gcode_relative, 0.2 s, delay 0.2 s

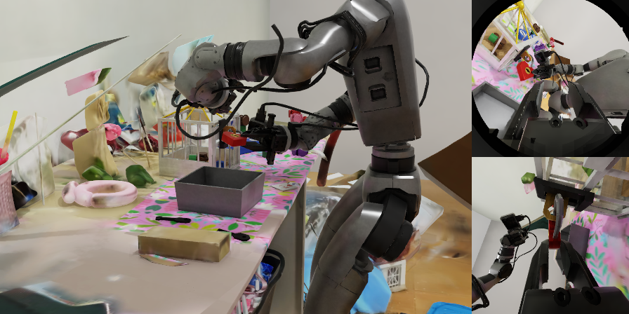R 239 40 100, 64 77 10, 20 -4 -98, 16. L 238 124 200, -17 -95 -27, -60 -12 79, 39. Camera -66 1226 368, 26 -94 -24, -96 -26 0

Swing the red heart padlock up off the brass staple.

T1 G91 G1 X0.2 Y-0.6 Z-0.1 A0.0 B0.0 C0.0 S0.0
T2 G91 G1 X0.0 Y0.0 Z0.0 A0.1 B-0.2 C-0.1 S40.2
